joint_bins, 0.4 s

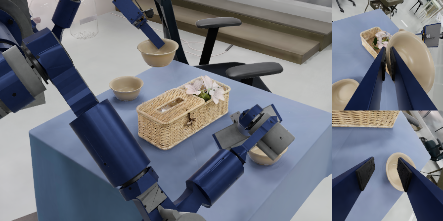R joints -68 53 75 -92 69 66 -72, 552 -255 89, 47 56 -68, 88 -25 40, 43. L joints -116 -110 116 -120 -13 108 -19, 492 93 244, 43 -59 -69, -46 -80 40, 7. Camera -56 -904 715, 42 74 -53, 87 -50 0

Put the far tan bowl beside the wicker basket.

128 128 128 128 128 128 128 125 81 130 102 176 119 119 125 0
